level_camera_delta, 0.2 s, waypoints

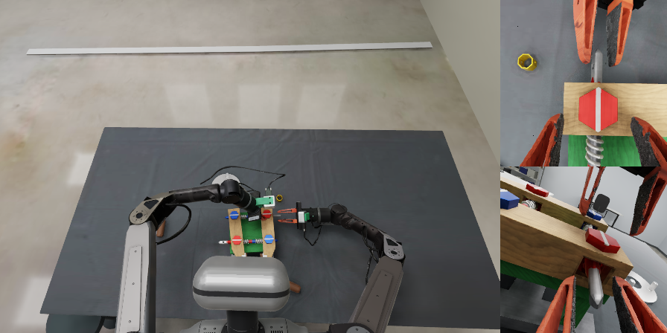R 108 1099 396, -100 0 -2, -2 -41 91, 27. L 33 1053 397, 49 87 2, 3 1 -100, 49. Camera 1212, -1 87 50, 100 2 0

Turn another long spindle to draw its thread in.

R494500499500500500499 L503505498499501499501
